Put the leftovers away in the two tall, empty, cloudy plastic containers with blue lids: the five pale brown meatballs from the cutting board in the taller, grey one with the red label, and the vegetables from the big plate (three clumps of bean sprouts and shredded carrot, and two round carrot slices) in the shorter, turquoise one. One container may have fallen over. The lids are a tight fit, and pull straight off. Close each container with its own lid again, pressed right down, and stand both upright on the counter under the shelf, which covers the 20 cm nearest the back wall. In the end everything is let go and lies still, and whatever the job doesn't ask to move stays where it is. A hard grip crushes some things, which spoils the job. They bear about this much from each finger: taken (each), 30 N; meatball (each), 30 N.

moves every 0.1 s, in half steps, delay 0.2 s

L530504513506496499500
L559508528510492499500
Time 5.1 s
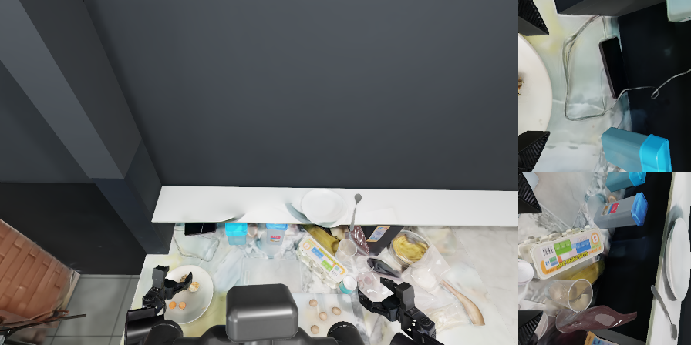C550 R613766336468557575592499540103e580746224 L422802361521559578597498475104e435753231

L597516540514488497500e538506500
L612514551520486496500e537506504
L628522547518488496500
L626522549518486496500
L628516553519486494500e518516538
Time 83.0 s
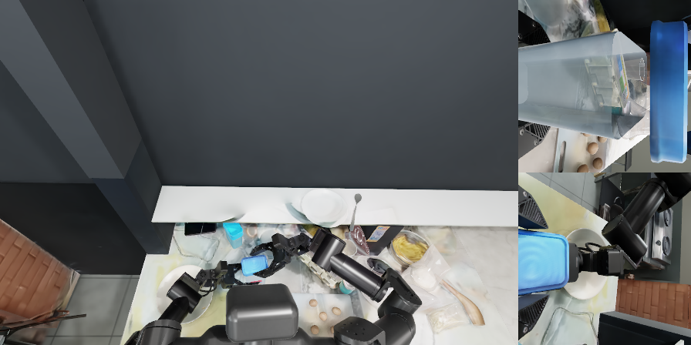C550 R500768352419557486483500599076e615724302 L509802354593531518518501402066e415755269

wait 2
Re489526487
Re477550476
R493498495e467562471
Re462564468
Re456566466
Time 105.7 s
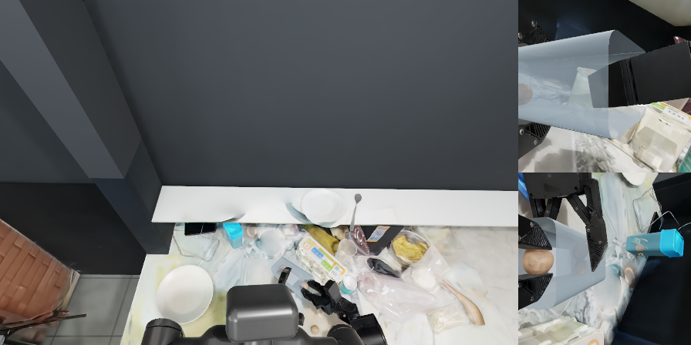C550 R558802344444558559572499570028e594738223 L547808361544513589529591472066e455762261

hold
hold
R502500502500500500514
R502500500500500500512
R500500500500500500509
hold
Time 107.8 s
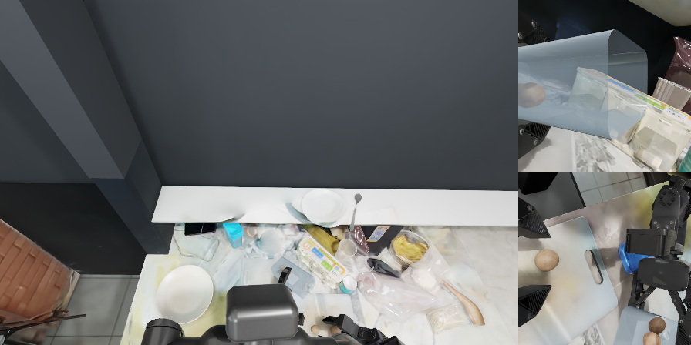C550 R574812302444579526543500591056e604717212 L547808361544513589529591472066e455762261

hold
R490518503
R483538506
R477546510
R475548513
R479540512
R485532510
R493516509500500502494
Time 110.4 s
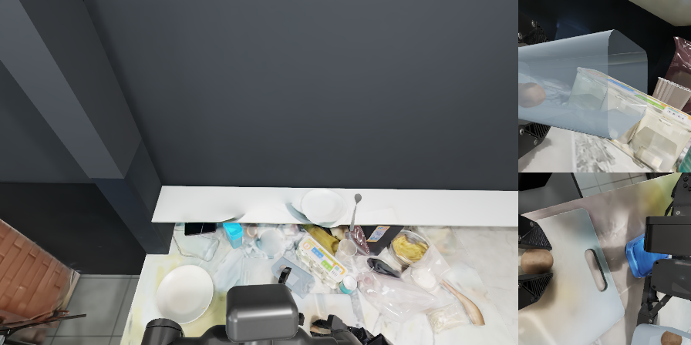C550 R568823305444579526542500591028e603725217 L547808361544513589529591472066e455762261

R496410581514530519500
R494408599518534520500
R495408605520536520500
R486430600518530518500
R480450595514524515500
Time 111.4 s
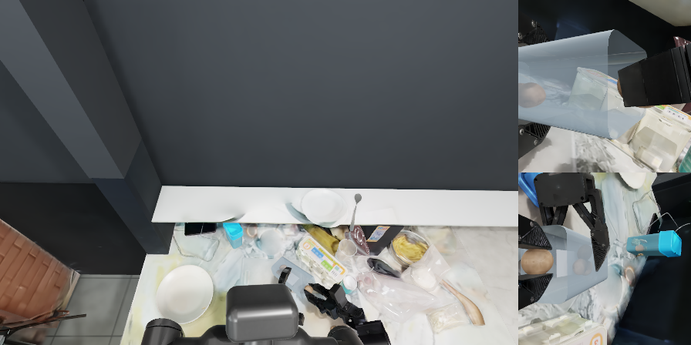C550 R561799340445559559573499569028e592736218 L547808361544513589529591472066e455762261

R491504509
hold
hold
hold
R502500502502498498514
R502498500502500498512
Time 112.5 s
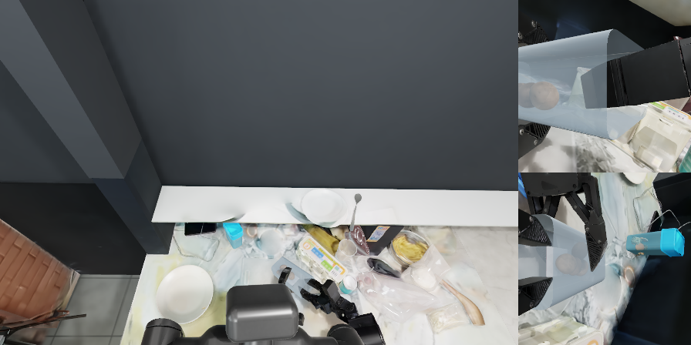C550 R558801343444558559572499569037e593738222 L547808361544513589529591472066e455762261

R569472432497500492518
R578508421491498487513
R581538413486496485505
R583550411484494484500
R583552409484494484500
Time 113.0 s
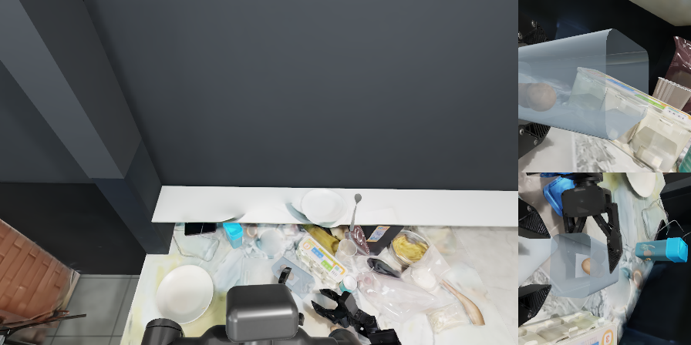C550 R571797327445563555570499572055e595727212 L547808361544513589529591472066e455762261

R579550411486494483500
R579550413484494484500
R565540429487496487500
R553530446491496489500
R529516471495498494500
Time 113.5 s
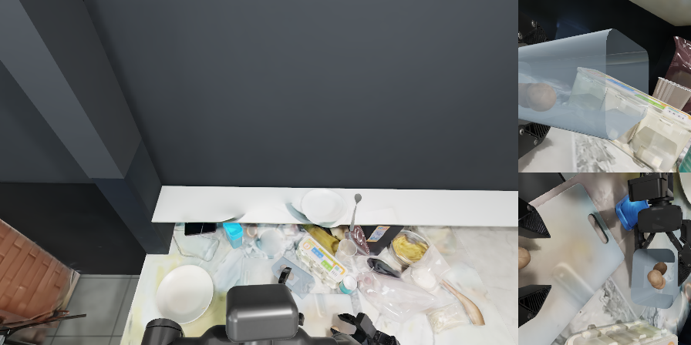C550 R590809306451576543565499576056e597718208 L547808361544513589529591472066e455762261

R513504493
hold
hold
hold
hold
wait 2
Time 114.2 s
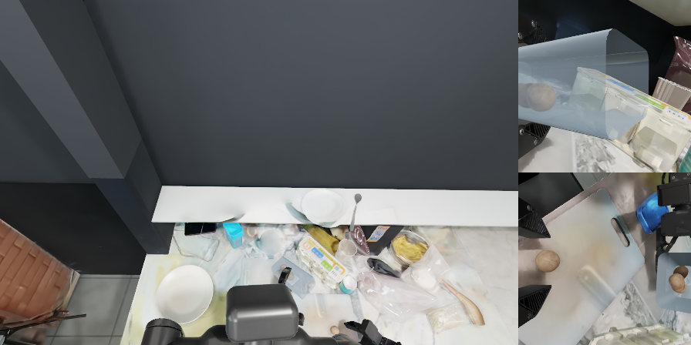C550 R595812300453579540564500577056e598716207 L547808361544513589529591472066e455762261

hold
R493518507
R483538512
R478548516
R478548518
R482542516
R485534512
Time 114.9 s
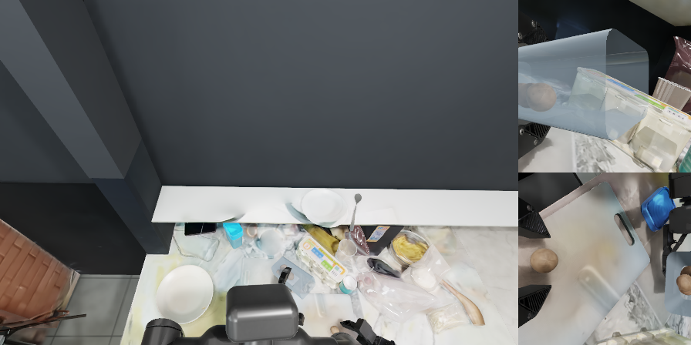C550 R592819302453579540564499577056e599720210 L547808361544513589529591472066e455762261

R491518507500500500494
R494504505500500500494
R498500502500500500487
R498500502500500500487
R498502502500500500487
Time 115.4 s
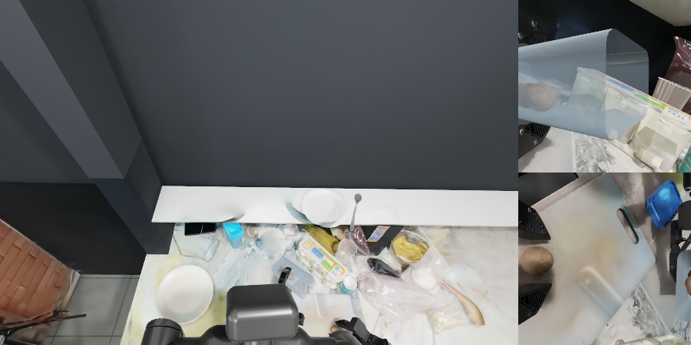C550 R590824304453579540564500577050e599724212 L547808361544513589529591472066e455762261

R498500502500500500487
R500500500500500500487
R500500500500500500487
R500500500500500500487
R500500500500500500487
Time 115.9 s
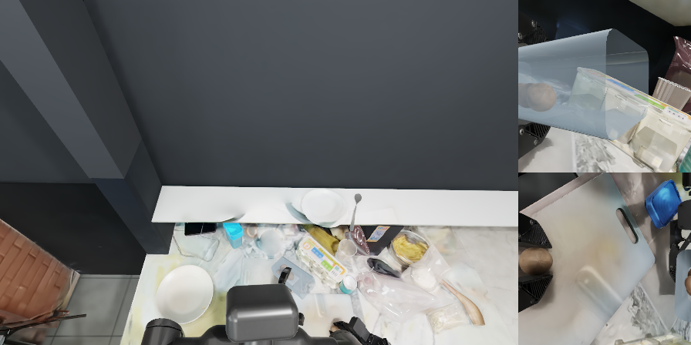C550 R590824305453579540564500576030e599724212 L547808361544513589529591472066e455762261

R500500500500500500487
R500500500500500500494
R500500500500500500494
R500500500500500500494
R500500500500500500504
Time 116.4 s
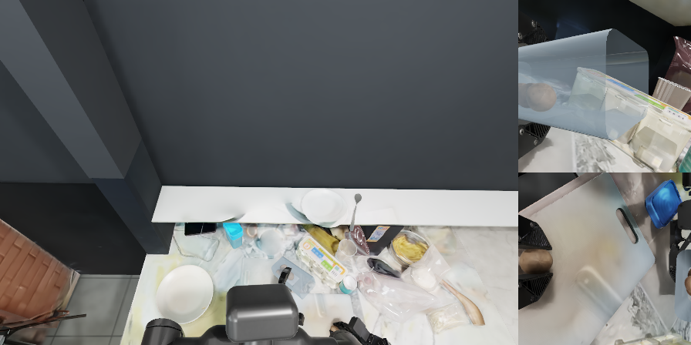C550 R590824305453579540564500576027e598724212 L547808361544513589529591472066e455762261

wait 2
R500470500
R502440500502500502500
R475426531509504507500
R450428560513508513500
R434424577516508514500
R436426581516508514500
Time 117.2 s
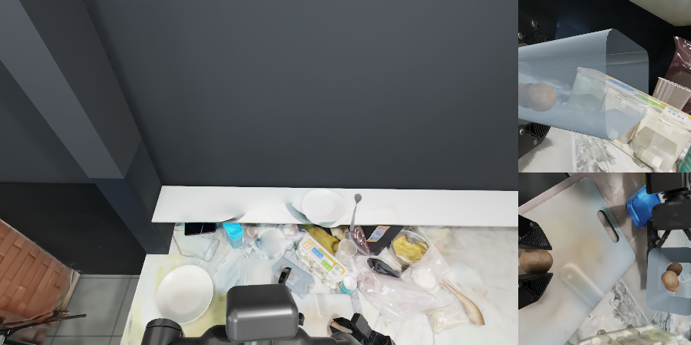C550 R587813309451576543566499575027e597721210 L547808361544513589529591472066e455762261

R430426584518508516500
R430428584518508516500
R434454577513506513500
R439480571511504509500
R446508558507502505500
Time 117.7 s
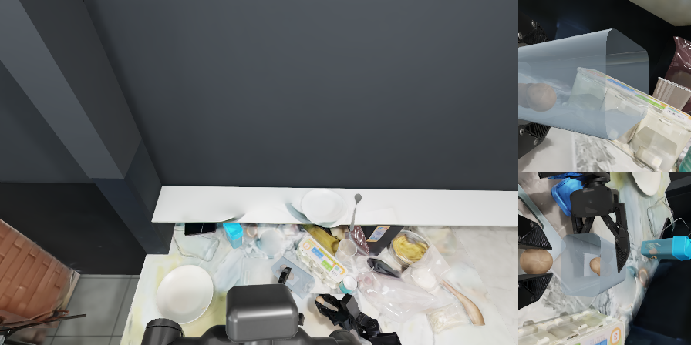C550 R570796329446562557572498570027e593728212 L547808361544513589529591472066e455762261

R453528547
R460536540
R464532538
R478516522
R491504507
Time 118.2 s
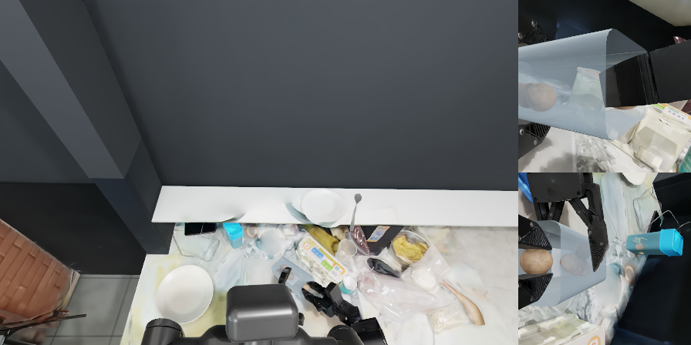C550 R559801342446559560573498568027e592737220 L547808361544513589529591472066e455762261

hold
hold
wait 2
R500500500500500500514
R500498500500500500512
R500498500500500500508
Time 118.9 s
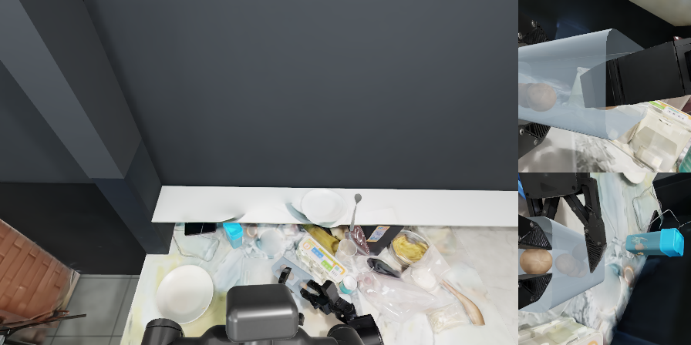C550 R557802344445558560573498569029e592740222 L547808361544513589529591472066e454762261

Le488502519
R514484480 L488496503487508495490e450504523
R531468465 L481486506477518490490
R527468449498490500540 L459482512466522485490
R510474441498480500540 L451484509458526484490
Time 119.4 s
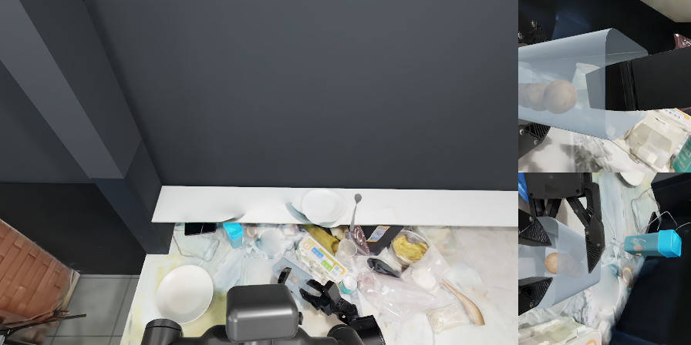C550 R558799342445558560572498569037e593738221 L547808361548519585530588463066e449762264

R471518449498464498540 L438474521458526482490
R428544465498450498535 L444474518456526482490e408478544
R407552474498444500524 L443486510456526484490
R403548478500444502513 L446486506456528482490
R405548480500446502500 L444494504454528483490
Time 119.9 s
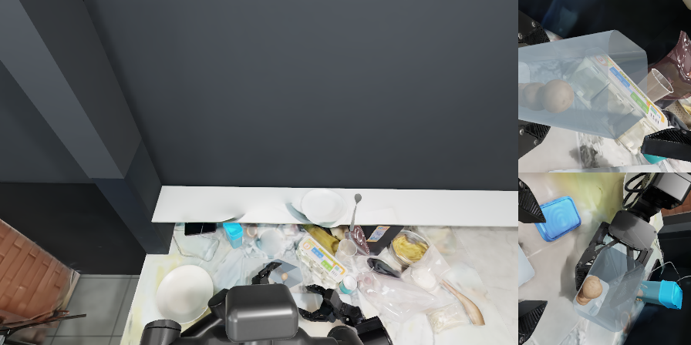C550 R550801329429558539547500588092e600734223 L536805361572539557528559424066e426759270

R408546481502446502500 L444498502454526483490
R424536488502458502500 L446502502454526485490
R441526494500468500500 L450504499454526485490
R470512499500484500500 L458500502465520488490
R489500507 L468500505473514489490
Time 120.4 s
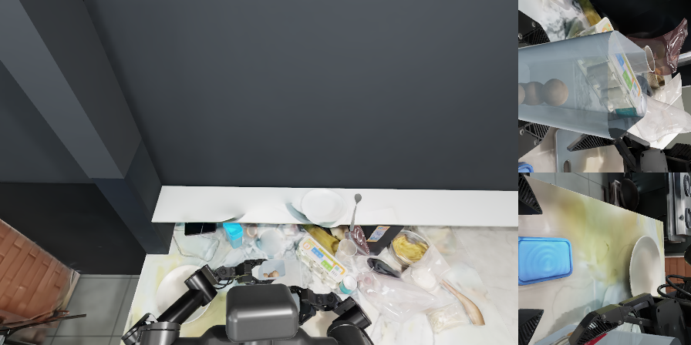C550 R528812322418558503504501600101e605744243 L524804358590542515509517402066e417754281

R498500504 L486498503483506494490
L497498506494500499490
L502494502
L502496500
hold
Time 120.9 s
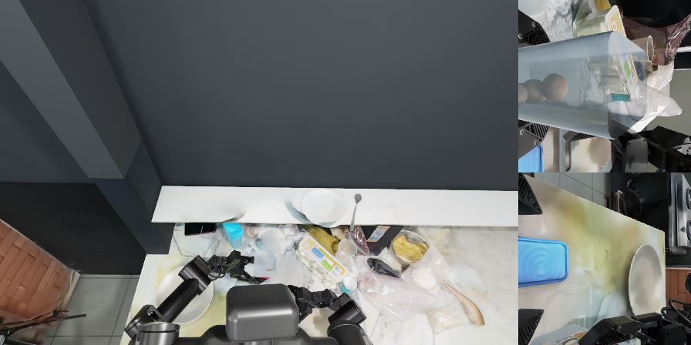C550 R525813323418558499500501600101e604745247 L519804358592538501500501400066e418753287

hold
hold
hold
hold
R482520500
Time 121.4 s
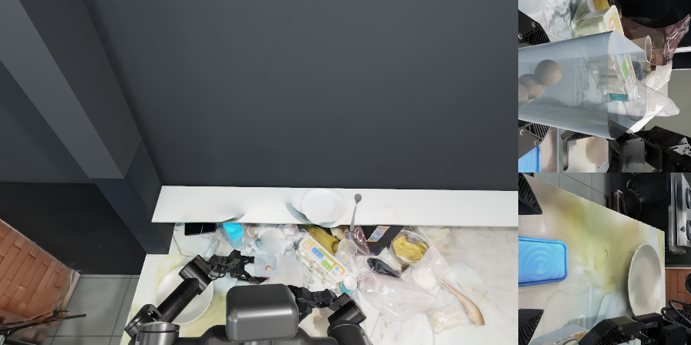C550 R525813323418557500500501600101e603746248 L519804358593538501500500400066e418753288

R464540500
R455548495
R455550497
R466544498
R476536500
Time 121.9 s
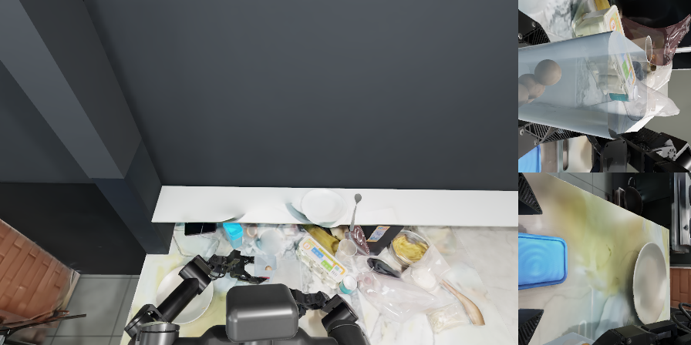C550 R519821323418558500500500600101e599749249 L519804358593538500500500400066e418753288

R490520501502498500460
R496506500502498500460
R500500500500500500460
R500500498500500500460
R500502498500500500460
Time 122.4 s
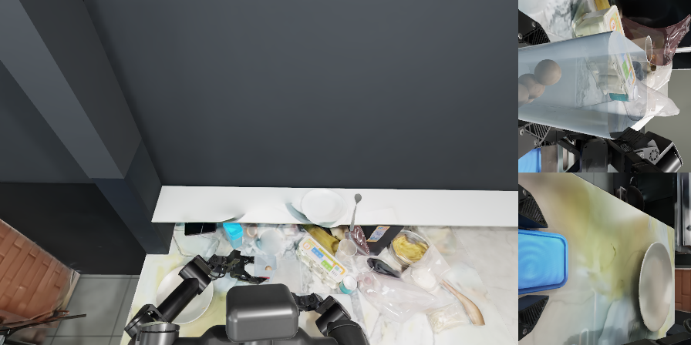C550 R515827323418557500499499600077e595752252 L519804358593538500500500400066e418753288

R500502498500500500460
R500500498498500500460
hold
hold
hold
